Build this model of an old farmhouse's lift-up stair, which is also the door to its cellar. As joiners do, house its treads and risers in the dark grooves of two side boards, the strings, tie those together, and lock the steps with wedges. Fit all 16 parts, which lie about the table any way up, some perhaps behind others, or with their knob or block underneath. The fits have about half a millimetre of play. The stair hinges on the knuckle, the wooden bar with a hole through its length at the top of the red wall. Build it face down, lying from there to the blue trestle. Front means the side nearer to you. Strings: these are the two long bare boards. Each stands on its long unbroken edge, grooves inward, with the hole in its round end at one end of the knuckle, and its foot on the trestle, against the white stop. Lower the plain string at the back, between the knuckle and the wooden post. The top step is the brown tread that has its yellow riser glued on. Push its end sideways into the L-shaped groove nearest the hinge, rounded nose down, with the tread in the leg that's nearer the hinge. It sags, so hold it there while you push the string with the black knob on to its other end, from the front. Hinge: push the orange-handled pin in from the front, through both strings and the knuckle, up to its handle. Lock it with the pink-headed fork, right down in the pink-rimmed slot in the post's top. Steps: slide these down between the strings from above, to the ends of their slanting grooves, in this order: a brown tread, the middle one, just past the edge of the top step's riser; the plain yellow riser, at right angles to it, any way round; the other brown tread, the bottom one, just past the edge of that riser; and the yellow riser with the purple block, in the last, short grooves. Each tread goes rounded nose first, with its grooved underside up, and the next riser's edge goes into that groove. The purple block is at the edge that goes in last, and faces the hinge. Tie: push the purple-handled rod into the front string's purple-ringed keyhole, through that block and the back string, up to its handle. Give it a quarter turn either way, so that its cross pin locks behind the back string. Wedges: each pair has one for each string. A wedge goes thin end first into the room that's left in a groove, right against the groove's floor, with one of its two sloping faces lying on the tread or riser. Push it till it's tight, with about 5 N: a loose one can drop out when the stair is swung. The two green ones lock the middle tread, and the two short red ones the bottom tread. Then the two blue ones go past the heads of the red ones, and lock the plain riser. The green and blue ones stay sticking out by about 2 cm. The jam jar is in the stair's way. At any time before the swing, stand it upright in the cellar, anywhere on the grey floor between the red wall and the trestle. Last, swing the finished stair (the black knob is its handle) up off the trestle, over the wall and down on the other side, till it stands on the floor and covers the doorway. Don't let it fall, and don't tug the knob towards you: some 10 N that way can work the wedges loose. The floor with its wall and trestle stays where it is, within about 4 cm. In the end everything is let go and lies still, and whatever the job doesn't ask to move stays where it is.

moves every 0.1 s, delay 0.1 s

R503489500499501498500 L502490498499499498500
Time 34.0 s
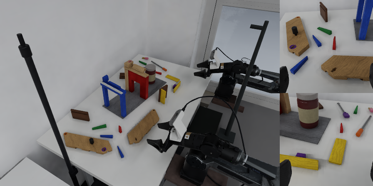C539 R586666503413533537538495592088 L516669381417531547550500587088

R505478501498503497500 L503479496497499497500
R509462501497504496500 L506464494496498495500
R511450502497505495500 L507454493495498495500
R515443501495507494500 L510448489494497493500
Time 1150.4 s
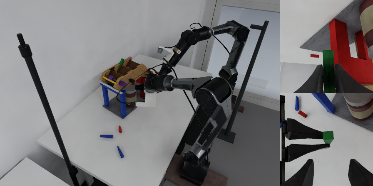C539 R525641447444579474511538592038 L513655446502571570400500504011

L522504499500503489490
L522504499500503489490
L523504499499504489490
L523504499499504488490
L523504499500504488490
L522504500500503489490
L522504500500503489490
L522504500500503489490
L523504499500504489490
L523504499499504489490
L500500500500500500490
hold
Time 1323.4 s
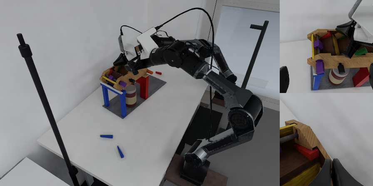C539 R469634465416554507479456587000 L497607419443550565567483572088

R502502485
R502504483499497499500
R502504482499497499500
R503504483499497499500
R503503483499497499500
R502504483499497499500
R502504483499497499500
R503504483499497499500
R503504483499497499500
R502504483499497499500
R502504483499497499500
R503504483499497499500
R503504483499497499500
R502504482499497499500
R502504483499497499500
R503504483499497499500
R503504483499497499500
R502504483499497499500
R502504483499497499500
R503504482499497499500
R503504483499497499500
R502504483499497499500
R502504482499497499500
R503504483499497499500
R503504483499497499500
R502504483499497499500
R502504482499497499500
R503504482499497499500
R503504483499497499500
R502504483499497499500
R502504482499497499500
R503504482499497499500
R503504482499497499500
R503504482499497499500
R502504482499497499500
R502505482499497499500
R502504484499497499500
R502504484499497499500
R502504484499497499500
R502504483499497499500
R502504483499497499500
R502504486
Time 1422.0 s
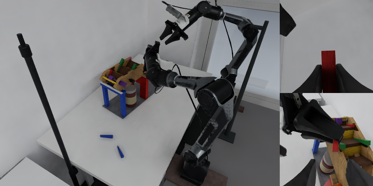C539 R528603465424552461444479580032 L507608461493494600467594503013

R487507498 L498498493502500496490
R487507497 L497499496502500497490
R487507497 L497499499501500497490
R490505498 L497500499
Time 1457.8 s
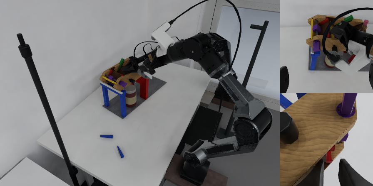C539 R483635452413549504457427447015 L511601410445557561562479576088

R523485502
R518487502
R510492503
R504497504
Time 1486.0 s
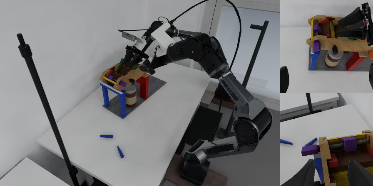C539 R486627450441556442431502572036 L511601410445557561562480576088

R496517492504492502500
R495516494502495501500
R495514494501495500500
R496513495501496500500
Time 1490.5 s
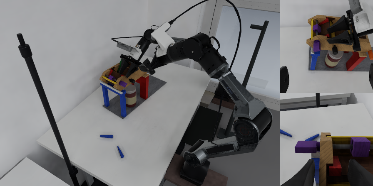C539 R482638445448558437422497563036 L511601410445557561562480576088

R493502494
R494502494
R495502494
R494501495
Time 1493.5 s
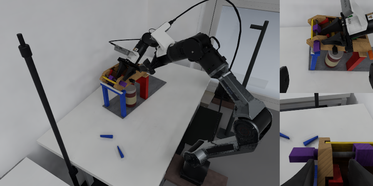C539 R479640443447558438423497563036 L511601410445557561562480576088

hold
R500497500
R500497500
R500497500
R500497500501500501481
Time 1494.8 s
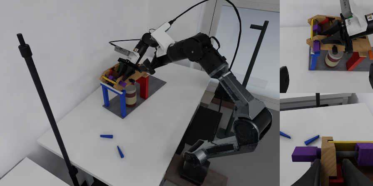C539 R479640442448558438422497563022 L511601410445557561562480576088

R498497500
R498497500
R498497500
R499497500
R499497500
R498497500
R498497500
R499497500
R499497500
R498497500
R498497500500500501514
R499497500500500501513
R499498500500500501507
hold
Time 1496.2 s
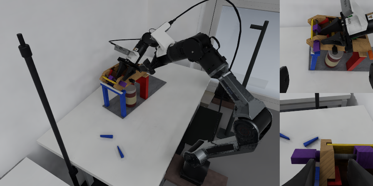C539 R479640442447557438422495563034 L511601410445557561562480576088

hold
hold
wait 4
R503497504
R507494508
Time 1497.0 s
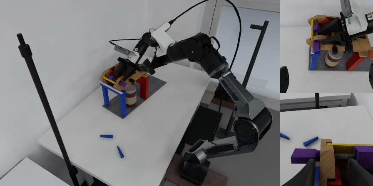C539 R479640442447558438422495562034 L511601410445557561562480576088

R509490511
R510485514
R509484516
R509484515
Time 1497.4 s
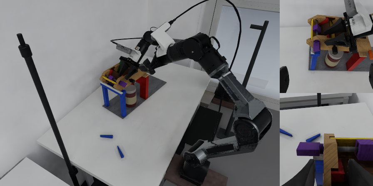C539 R482639444448558438422497562034 L511601410445557561562480576088

R506488511
R504492507
R502495504
R501497503
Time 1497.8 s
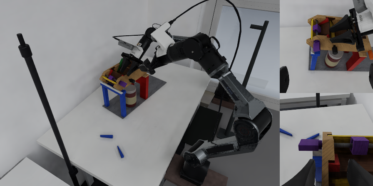C539 R483636447447558438422496563034 L511601410445557561562480576088

R501497503
R501497503
R501497503
R501497503
R501497503
R501497503
R500498502
hold
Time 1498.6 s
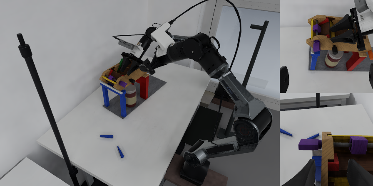C539 R483635447447558438422496563034 L511601410445557561562480576088

hold
hold
R499499502498502499466
R498499503497503498466
R497500504495505498481
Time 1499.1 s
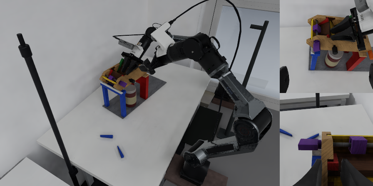C539 R483635447447557438423496563010 L511601410445557561562480576088

R496500505494506498500
R497500504495504499500
R498499503497503499500
R499499501
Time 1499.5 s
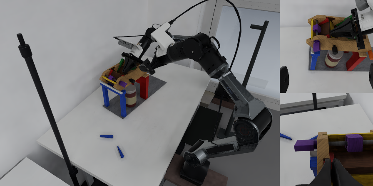C539 R483635448445556438425501566000 L511601410445557561562480576088

hold
hold
R497500501500500501500
R495502501501500502500
R495502500
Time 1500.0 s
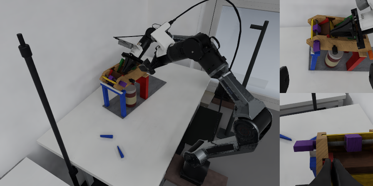C539 R482635449444555438426501567000 L511601410445557561562480576088

R496503500
R497503500
R497504500
R497504500
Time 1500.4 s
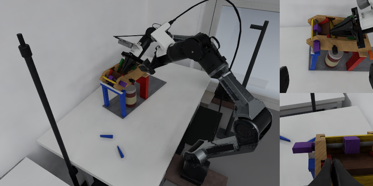C539 R482634449444554438426500567000 L511601410445557561562480576088

R497504500
R497505500
R497506500
R498506500
R498505500
R498505500
R498505500
R498505500
R498505500
R498505500
R498504500
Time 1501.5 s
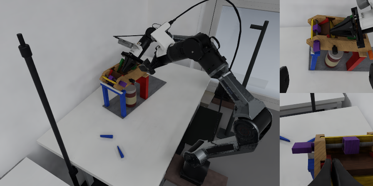C539 R482635449444555438426499567000 L511601410445557561562480576088

R499502500
hold
hold
hold
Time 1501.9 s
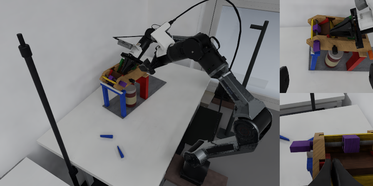C539 R481636449444555438426500567000 L511601410445557561562480576088

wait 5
R498501498
R497502497
R497504496
R497507494
R499506494
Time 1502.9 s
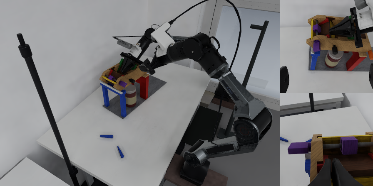C539 R480636449443554438426499567000 L511601410445557561562480576088

R500505494
R501503495
R502503496
R502503497
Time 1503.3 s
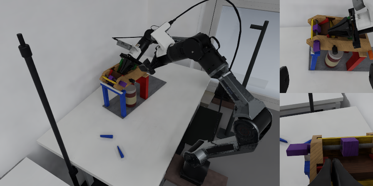C539 R480636448443554438426499567000 L511601410445557561562480576088

R502504497
R502503497
R502503497
R502502497
R502502498
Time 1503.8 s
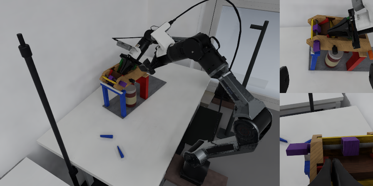C539 R480637448443554438426499567000 L511601410445557561562480576088

R502502498
R502502498
R502502497
R502502497
R502501498
R502501498
R502501498
R502504497
R502506496500499498500
R502508494
R502511493500498497500
R502513492500498496500
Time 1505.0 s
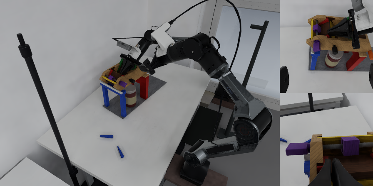C539 R480637448443554439426499568000 L511601410445557561562480576088

R502515491500498496500
R502515492500498496500
R502514492500498496500
R502514492500498496500
R502514492500498496500
R502514491500498496500
R502514492500498496500
R502513492500498496500
R502513492500498496500
R502513492500498496500
R502513492500498496500
R502513492500498497500
R502513492500498497500
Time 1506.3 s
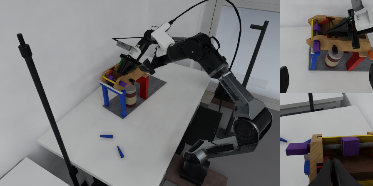C539 R480637448443554438426499567000 L511601410445557561562480576088

R502513492500498497500
R502515492500498496500
R502517491500498496500
R502517491500498496500
R502516491500498496500
R502516491500498496500
R502516491500498496500
R502517491500498496500
R502516491500498496500
R502516491500498496500
R502515491500498496500
R502515491500498496500
R502515491500498496500
R502516491500498496500
R502515491500498496500
R502515492500498496500
R502515492500498496500
R502515492500498496500
R502515492500498496500
R502515492500498496500
R502514492500498496500
R502516491500498496500
R502517491500498496500
R502516491500498496500
R502516491500498496500
R502516491500498496500
R502516491500498496500
R502516491500498496500
R502516491500498496500
R502517491500498496500
R502517491500498496500
R502516491500498496500
R502517491500498496500
R502516491500498496500
R502517491500498496500
R502516491500498496500
R501512493500498497500
R501508496500499498500
R500504498500499499500
R500501500500500500500
hold
R500502499
R500502499
R500502499
R500502499
R500502499
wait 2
R500502499
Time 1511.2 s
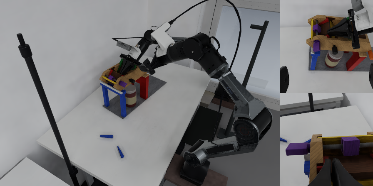C539 R480637448443554438426499567000 L511601410445557561562480576088

R500502499
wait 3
R505496505
R510490511
R514485517
R518480522
R516482520
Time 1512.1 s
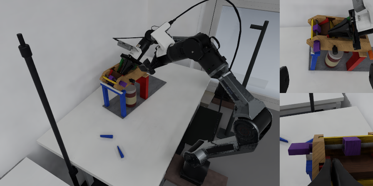C539 R482637448444555438426500567000 L511601410445557561562480576088

R510481518
R506480513
R505480511
R505480511
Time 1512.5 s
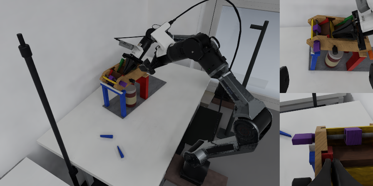C539 R484637450446556438425501567000 L511601410445557561562480576088

R505480511
R504480511
R504480511
R503483510
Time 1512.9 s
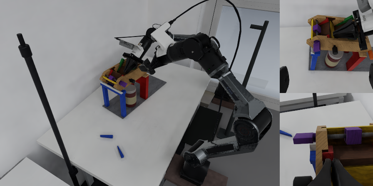C539 R484636450446557438425501566000 L511601410445557561562480576088

R502484509
R501484508
R501485508
R501486508
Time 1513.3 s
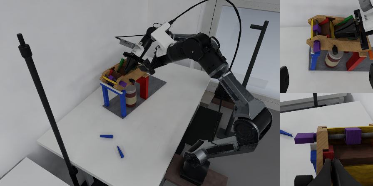C539 R485636451446557438425501566000 L511601410445557561562480576088

R501486509
R501486509
R501486509
R501485508
R501485508
R501485509
R501486509
R501486508
R501485508
R500485509
R500486509
R501485508
R500485508
R500485508
R500485509
R500485509
R500485509
R500485508
R500485508
R500487507
R501488505
R501488505
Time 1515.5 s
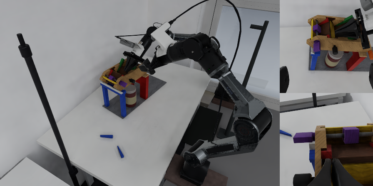C539 R485635451445556438425501566000 L511601410445557561562480576088

R501488505
R501489505
R500490505
R500491504
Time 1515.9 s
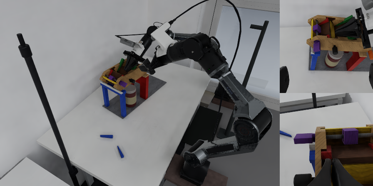C539 R485634452445556438425500567000 L511601410445557561562480576088

R500493503
R500493503
R500493503
R500493503
R500493503
R500493503
R500493503
R500493503
R500493503
R500493503
R500493503
R500494502
R500494502
R500495502
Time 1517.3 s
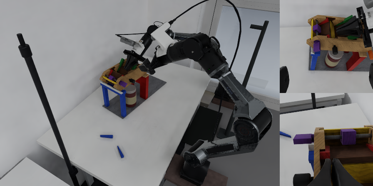C539 R485633452444555438425500567000 L511601410445557561562480576088

R500495502
R500495502
R500495501
R500495501
R500495502
R500495502
R500495501
R500495501
R500495502
R500495502
R500495501
R500495501
R500495502
R500495502
R500495502
R500495501
R500495501
R500495502
R500495502
R500495502
R500495501
R500495501
R500496501
R500496501
R500496501
R505486508498503501540 L495508500500498496460
R511477513496505503540 L490515501500495492460
R517469520494507504540 L486524501501493488460
R519466523493509505540 L486530502501491486480
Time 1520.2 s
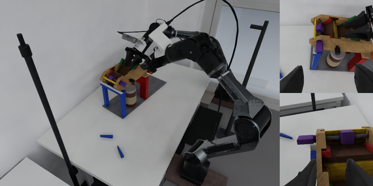C539 R487629454443554438427501568038 L509603410444559559559478578049

R515472521494508505540 L488527502502492487492
R517478522494509504528 L489525501503492487500
R520482524494510503511 L488525500503491487500
R522484526494511503500 L488526500503491486500
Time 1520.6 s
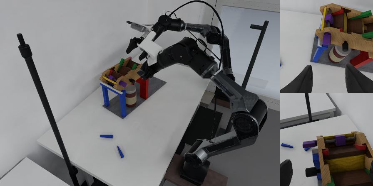C539 R496617462434546440434502575087 L504611410447566553546469584035

R525489529493512501500 L489527499504490486500
R527496530492512499500 L490527498504490486500
R525503529492511498500 L491525497504491487500
R516506522494508498500 L495518499504494490500
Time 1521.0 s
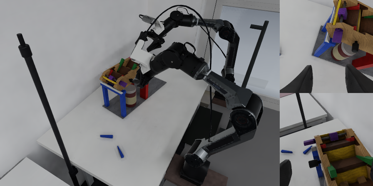C539 R505612469427540445443506582088 L500618409450571549533463587035

R512510518495507498500 L497515499504495491500
R511512515495506497500 L499513499503495492500
R510514514495506496500 L499512499503495492500
R508514513496505496500 L500512499503496493500
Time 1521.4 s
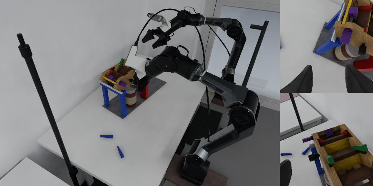C539 R512611474422537449449511585088 L498622408452574547524459588035

R505514511496504497500 L501510500503496493500
R503515510497503497500 L502509500503497494500
R502515509497503497500 L503508500502498494500
R501515508497503496500 L503507501502498495500
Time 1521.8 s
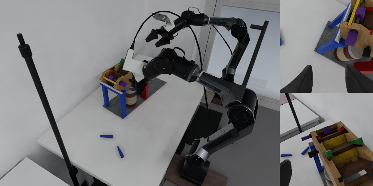C539 R516610477420536452453513587088 L496625408453575546518457588035

R501515508497503496500 L503508501502498495500
R501516508497502496500 L504508501502498495500
R498516506497501496500 L504506500502499495500
R495515504497501496500 L505504501502500496500
